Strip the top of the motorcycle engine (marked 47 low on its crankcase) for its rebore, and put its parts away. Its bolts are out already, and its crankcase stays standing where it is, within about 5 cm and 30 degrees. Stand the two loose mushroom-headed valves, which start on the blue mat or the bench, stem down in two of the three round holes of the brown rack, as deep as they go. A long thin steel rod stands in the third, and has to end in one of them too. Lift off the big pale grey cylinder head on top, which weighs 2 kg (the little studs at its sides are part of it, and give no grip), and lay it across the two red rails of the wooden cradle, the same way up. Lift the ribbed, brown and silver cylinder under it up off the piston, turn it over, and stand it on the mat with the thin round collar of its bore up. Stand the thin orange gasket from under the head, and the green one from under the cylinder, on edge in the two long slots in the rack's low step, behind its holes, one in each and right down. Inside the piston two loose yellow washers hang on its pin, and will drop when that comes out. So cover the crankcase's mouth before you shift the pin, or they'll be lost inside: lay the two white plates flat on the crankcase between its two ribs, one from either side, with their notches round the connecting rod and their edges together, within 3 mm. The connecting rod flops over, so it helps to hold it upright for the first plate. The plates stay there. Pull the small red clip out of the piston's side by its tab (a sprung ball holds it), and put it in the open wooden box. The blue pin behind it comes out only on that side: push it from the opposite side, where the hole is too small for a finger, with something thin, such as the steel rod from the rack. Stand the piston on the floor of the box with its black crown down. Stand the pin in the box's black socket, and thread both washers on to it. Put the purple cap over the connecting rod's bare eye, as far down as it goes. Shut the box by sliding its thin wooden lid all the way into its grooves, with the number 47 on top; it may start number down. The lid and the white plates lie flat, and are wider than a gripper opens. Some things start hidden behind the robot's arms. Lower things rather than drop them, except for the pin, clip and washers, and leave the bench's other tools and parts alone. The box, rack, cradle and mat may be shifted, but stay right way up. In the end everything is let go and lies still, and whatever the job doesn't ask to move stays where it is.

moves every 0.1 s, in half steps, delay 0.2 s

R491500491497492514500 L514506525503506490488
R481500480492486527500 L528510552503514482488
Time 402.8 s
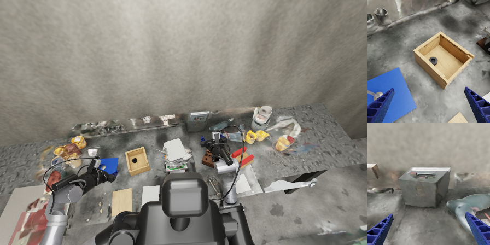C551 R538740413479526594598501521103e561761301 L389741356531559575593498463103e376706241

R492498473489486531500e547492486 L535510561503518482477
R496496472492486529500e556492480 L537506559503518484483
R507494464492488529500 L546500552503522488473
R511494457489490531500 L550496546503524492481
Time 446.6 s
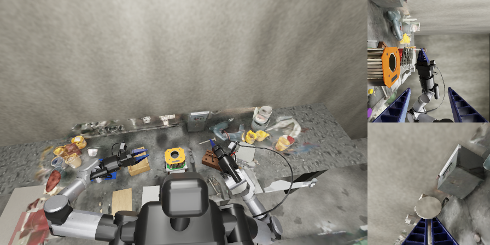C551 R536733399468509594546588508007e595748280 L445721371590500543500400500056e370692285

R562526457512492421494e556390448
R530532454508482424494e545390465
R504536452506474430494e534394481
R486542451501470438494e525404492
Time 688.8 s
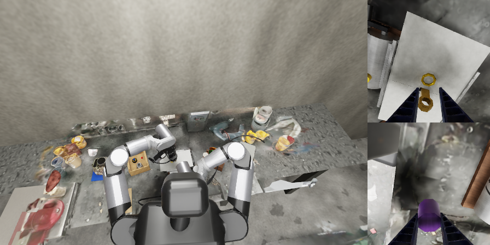C551 R504775330500600501457499590031e556676342 L475764378500600501445499584031e423681336

L498506500
L498508500
L498510498
L498512498
L498512498e506488498
L498512498e508486499
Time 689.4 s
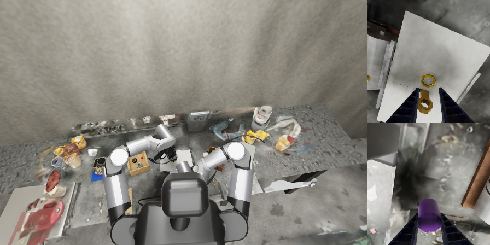C551 R504775330500600501457499590031e556676342 L475765378500600501445499584031e423681336

L496510500
L498510498
L500510498
L498512498
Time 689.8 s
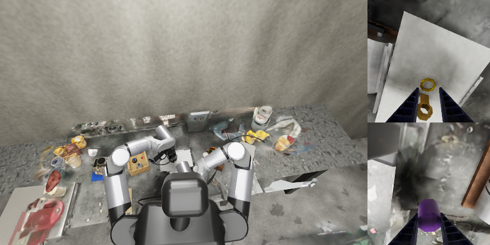C551 R504775330500600501457499590031e556676342 L474767378500600501445499583031e423680336

L498510498
L498510498
L498512498
L496514498
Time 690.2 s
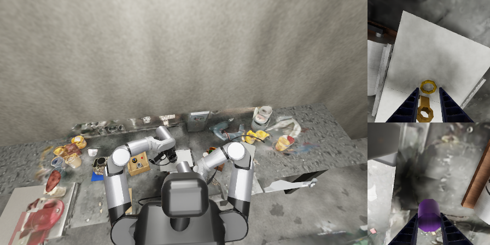C551 R504775330500600501457499590031e556676342 L474769378500600501445499584031e423680336

L500500500
hold
hold
hold
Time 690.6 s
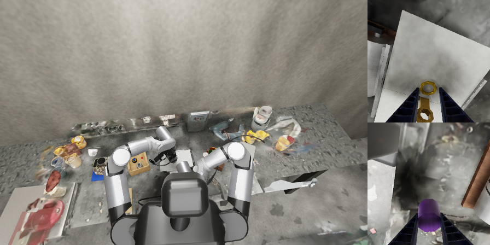C551 R504775330500600501457499590031e556676342 L475769378500600501445499584031e423681336

hold
hold
L500502500500500500486
L500502500500500500486
L498500500500500500491
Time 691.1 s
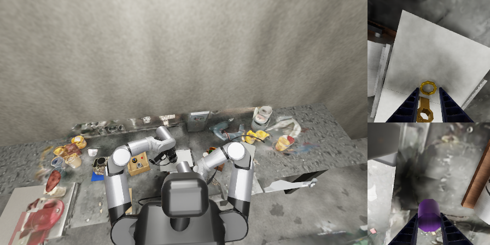C551 R504775330500600501457499590031e557676342 L475769378500600501445499584028e424681336

L498500500500500500493
L498500500500500500493
L498500500500500500493
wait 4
R498484502491502511490 L490480501
R494468502482504525490 L480460502
R494464504478508530490 L459468507502494498490
R494464504478508530490 L443488508502492498490
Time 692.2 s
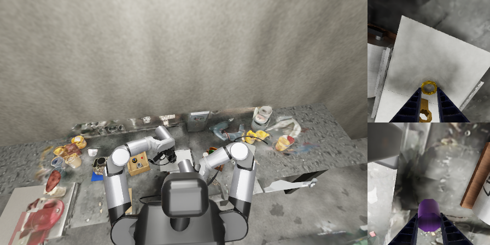C551 R504774330497600498456500590031e559676342 L473769378499600500445500584024e423680336

R495466510480510530490 L431502507500492500490
R497468512482510531490 L433504507498492500490
R501470516483508533490 L433504509500492500490
R503470518483508533490 L431504509500492500490
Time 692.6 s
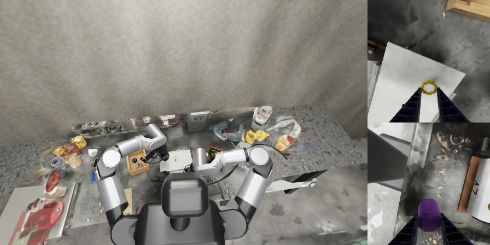C551 R502766331472594482460505592031e580679335 L460765380500600501441499581024e414678333

R506472523485508533490 L431504507500492500490
R508472525487508535490 L431504509500492500490
R512474525487510535490 L431502509500492498490
R514476527487510533490 L431502511500490498490
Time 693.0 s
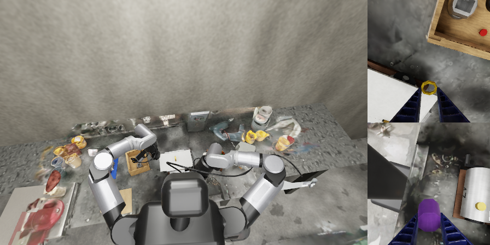C551 R502759334449582474461505592031e593683327 L446766382499600501437499578024e406679329

R518476526487508533490 L431504511500490500490
R520474526489508535490 L431504509498492500490
R526474522489510535490 L429502508498490500490
R528472520489510533490 L429502510500490500490
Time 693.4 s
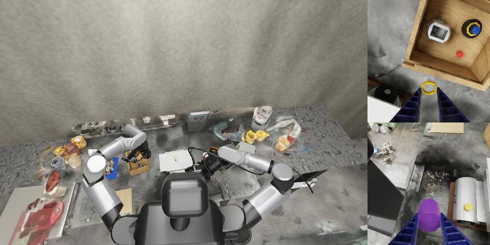C551 R505753339429564470464504593031e602688319 L431766384500600501433499574024e399680326

R533470515489510533490 L431502509500490498490
R535466511489510533490 L431502509500490498490
R540466505491512533490 L435506509500492500490
R542462501491514533490 L443512508500492500490
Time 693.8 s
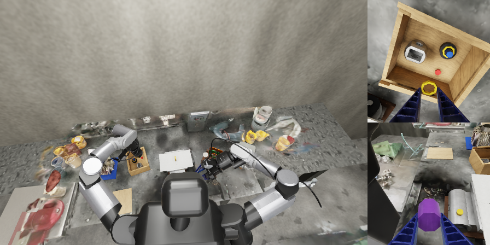C551 R510746341414541470468501595031e607691312 L416767385500600501429499570024e395681323

R543462491492516529490 L463522505500494500490
R539462487494516526490 L482526503
R531472486495512518490 L494524502
R525478488497508514490 L498520502
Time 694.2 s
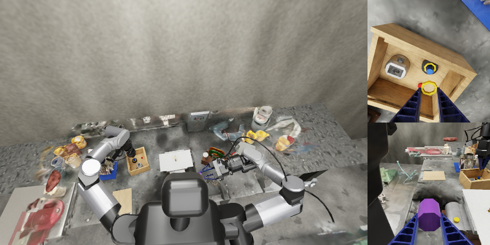C551 R518737341404518477477499597031e611690304 L406770387499600501426499567024e393684322

R519480487497508512490 L502516502
R517486489497508510490 L502514502
R515490491497506508490 L502512502
R512492495498504506490 L502510502
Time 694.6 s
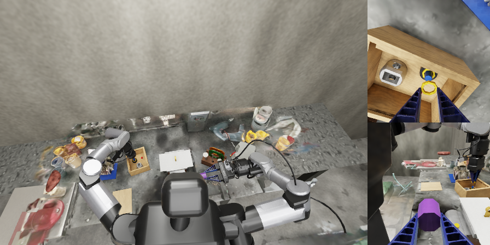C551 R523732338402507483483498599031e613687298 L406774387499600501426499567024e393685322

R508494495 L504508502
R508494497498504504490 L502506502
R508494497498504506490 L502506502
R508496497 L502506502
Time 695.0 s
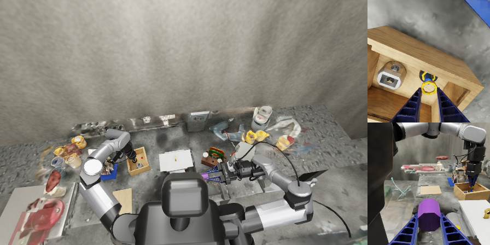C551 R524730337401504485485499599031e613686296 L406776387499600501426499567024e393686323

R508496497500504504490 L504506502
R506496498 L502504502
hold
hold
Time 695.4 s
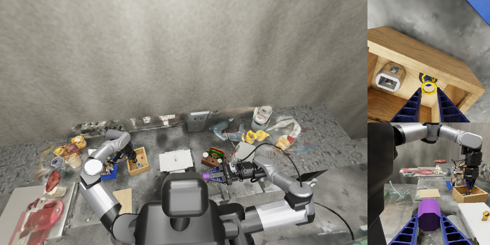C551 R526728336401500487487498599031e613685295 L406777387499600501426499567024e393687323

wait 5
L502504500498498500490
L504506500
L504508498
L502510498496498500490
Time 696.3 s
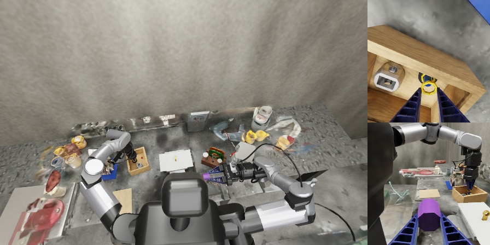C551 R526728336401500488488499599031e613685295 L406778387499600501426499567024e394687324

L500510500
L500510500
L498510498
L500510498
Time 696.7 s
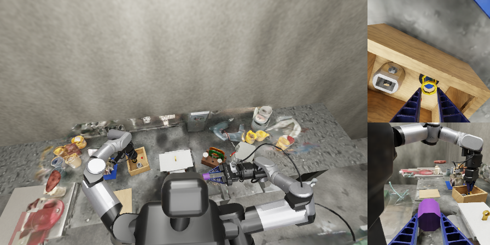C551 R526728336401500488488499599031e613685295 L406780387499600499425500566024e395689325

L500510498
L500510498
L498506498
hold
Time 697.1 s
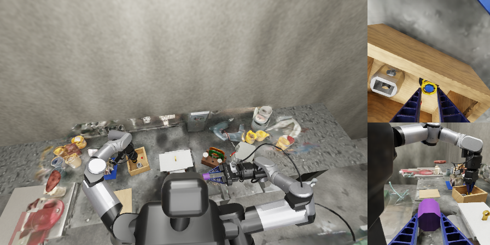C551 R526728336401500488488499599031e613685295 L407782387500600499425501566024e395690325

hold
hold
R478504518506490496490 L500502500500500500514
R455508539512482495490
R450502548516480495490 L500500500500500500496
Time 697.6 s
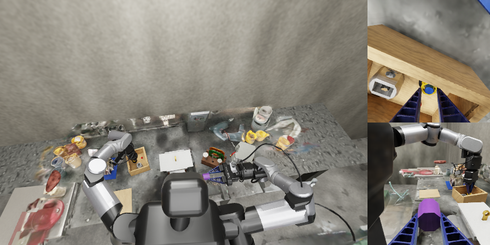C551 R525729337401501486486499599031e613686296 L406782387500600499425501566026e395690325

R452506548521480494490 L500500500500500500495
R450508550529478492490
R469502534520488496490
R474502530520488498490 L500472500
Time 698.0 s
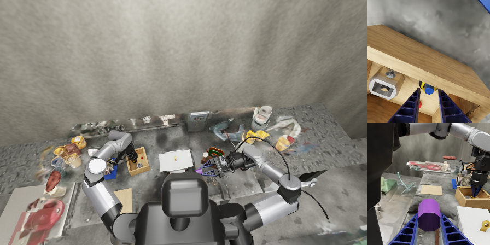C551 R515731345404508472471488595031e609695309 L406782387500600499425501566029e395690325

R467514533529484494490 L500446502
R461510539535482495490 L502434504
R467510537535482495490 L506438502502498498500
R469510534534482497490 L502456498501492492500
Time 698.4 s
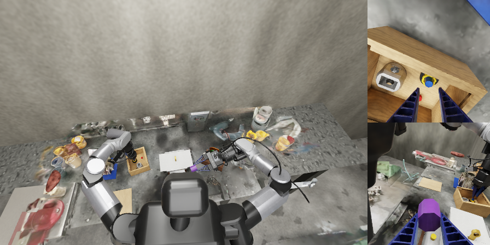C551 R510734350408515464462475589031e603700318 L406778386499600498425501566030e395688325

R471510532534482497490 L500472494499488488500
R476512528535482495490 L495484490497484486500
R478510528536484497490 L495488488497484486500
R478510526536484497490 L493490487497484486495
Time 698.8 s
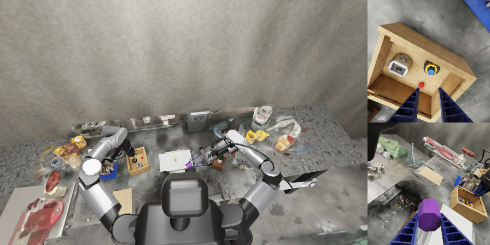C551 R503737357415530457447455572031e594701328 L406768386505600498421505562030e393684322

R480510524535482495490 L495490488497484484495
R480510522532482497490 L493492487497484484494
R482510523534482497490 L491494485497484484500
R482510521535482495490e472474518 L491496483497484484495
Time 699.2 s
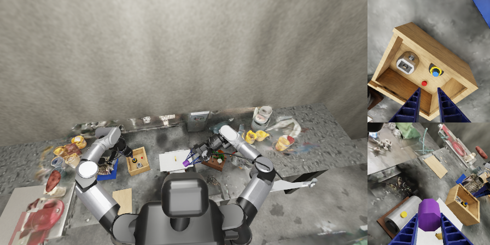C551 R499740362422543455438440551031e587700334 L405767383516599497416516552025e390685319

R482508521533480495490e472470518 L489496481497486484500
R484514519533480493490 L490498479497486484495
R486514519533482493490 L488502477499486484500
R487510517533480495490 L490504475499486482494
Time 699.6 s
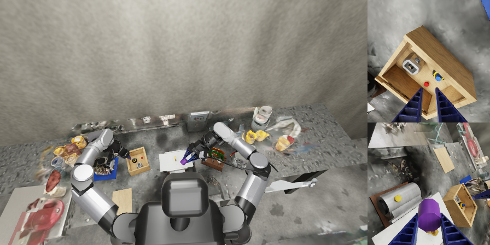C551 R496742365429555456431433529031e582697337 L404766380527596497414525544020e387686316

R485510515531478492490 L490504473499486482500
R485512515531478490490 L488508473499488482494
R487510517531478490490e475466508 L488510471497488482500e484500475
R487510515531478490490e475464506 L487512467497486484500e484500473
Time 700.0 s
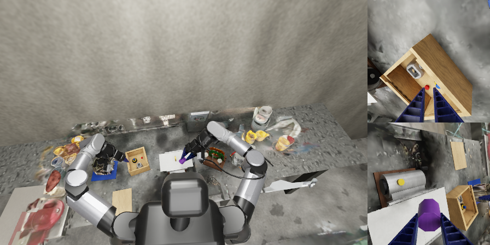C551 R493746368438568461425434502031e577694339 L402767375539592499413537534014e382687310

R487508515531478490490 L481514464497486486500
R487510515529476488490 L485518459497486484500
R487508515527476488490 L487520459497486484500
R485506515527476486490 L488524455495484486491
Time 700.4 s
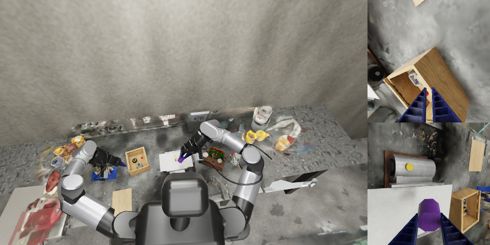C551 R491748372449580468423441476031e573688341 L399769368550587502416548525010e378688304

R487506517527476484490e461466505 L488526453495484488491
R483502515525474484490e456462504 L488528447495482490500
R487502517526476482490 L490530445494480494500
R484502519524476482490 L494530447494482498500
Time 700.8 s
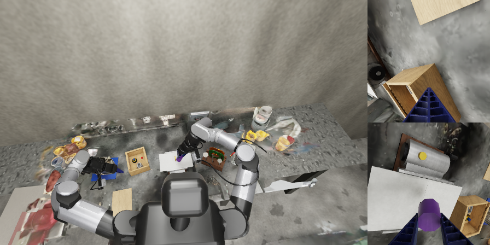C551 R488750375465591478425458449031e564683343 L396775358559581507419558513000e374689296

R483500517522474482490 L500528452494482500500
R489498511513486489490 L502516472496488500500
R489496511511488489490 L502514474496490500500
R491498515513486485490e452474496 L502516476498486502500
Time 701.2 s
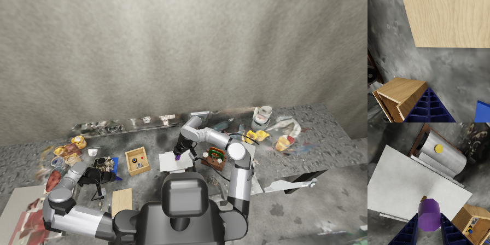C551 R485751377479597486431475432031e556679343 L395780350559580512419559502000e371686288

R485494513513484487490e450472494 L500516470496486504500
R495494512509492491490 L503508484498494500500
R493494507507494493490 L503506488500496500500
R491494509507494493490 L501508486498494502500
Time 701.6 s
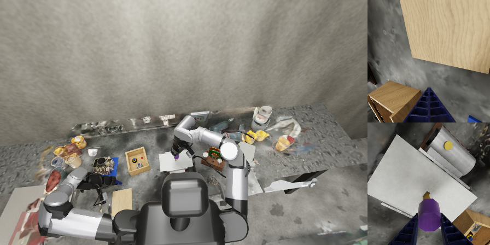C551 R483751379489599492437487424031e547675343 L395783344556581515419558493000e371684283

R491494509507494493490 L501508484498494502500
R493494509505494492490 L501506488500494502500
R493494507504496494490 L501504490
R493494507506496494490 L501504490498496500500
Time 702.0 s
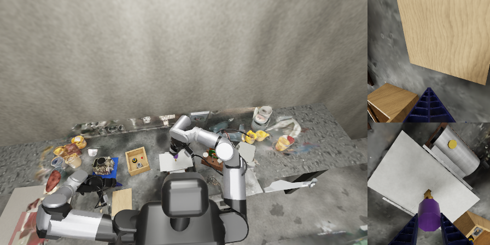C551 R482751380495600495440493421031e543674342 L395785342555582516418557490000e371683281

R495496508506496494490 L501504492498494500500
R494496506504496494490 L501504492498494500500
R498496506 L500502494
R498496506
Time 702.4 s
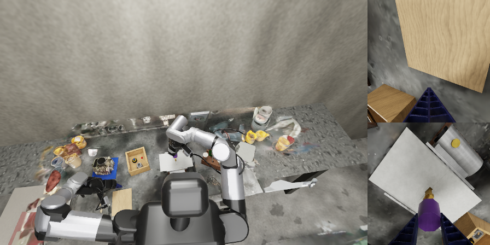C551 R481750381499600498442497419031e539674342 L395786340554583517418556487000e371682280

R500496504
R500496504
hold
hold
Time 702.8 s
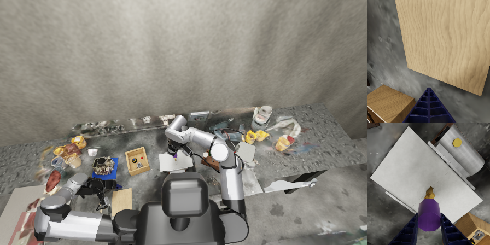C551 R481750381500600498442498418031e538674342 L395786340554583517418556486000e371682280

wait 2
R500506500
R500510500
R502514498500498500490
R502516498
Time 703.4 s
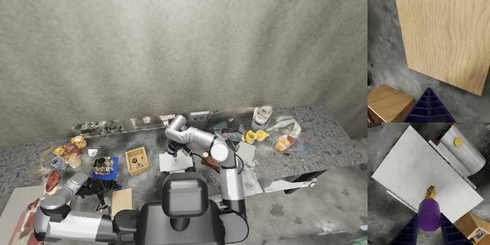C551 R480750381500600499442499418031e538674342 L395786340554583517418556486000e371682279

R502516498
R502516498
R502518498
R502518498
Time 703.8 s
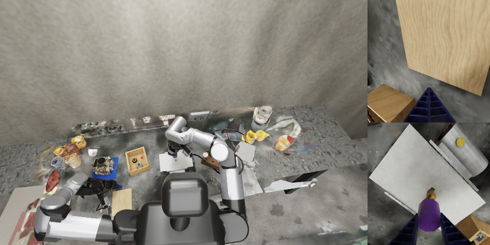C551 R480752381500600499443499418031e538675342 L395786340554583518418556486000e371682279

R502514498
R502514498
R500516500
R500514498
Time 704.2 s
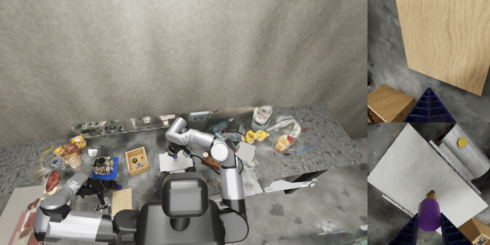C551 R481755381500600499443499418031e539676342 L395786340554583518418556486000e371682279

R502514498e500498500
R500500500
R500500500
R496498500
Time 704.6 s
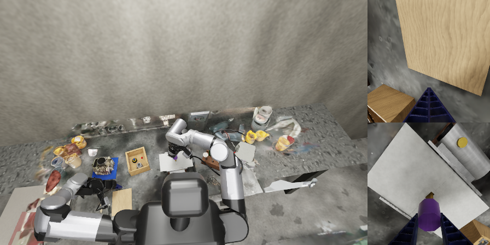C551 R481757381500600499443499418031e539676342 L395786340554583518418556486000e371682279

hold
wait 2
R500506500
R500512500
R500514500
